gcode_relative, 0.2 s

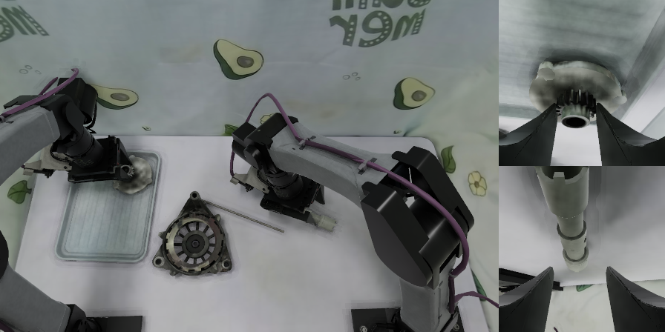R 231 -146 44, -16 -31 -94, 89 -46 0, 48. L 335 267 39, -2 0 -100, 100 10 -2, 35. Camera 52 -5 728, 38 -1 -92, -3 -100 0

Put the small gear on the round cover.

T1 G91 G1 X0.0 Y0.0 Z0.0 A0.0 B0.0 C0.0 S47.6
T2 G91 G1 X0.1 Y-0.4 Z0.1 A0.0 B0.0 C0.0 S22.2
